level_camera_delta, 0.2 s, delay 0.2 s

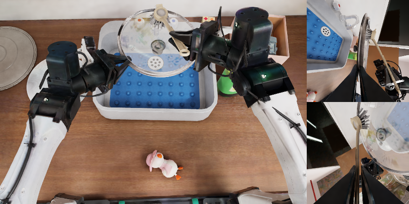R 52 506 360, -81 29 52, -4 85 -53, 14. L -67 586 342, 70 36 61, 30 -93 22, 6. Camera 894, 1 93 36, 100 -1 0

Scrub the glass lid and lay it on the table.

R442498432490501507486 L502499498501502500494
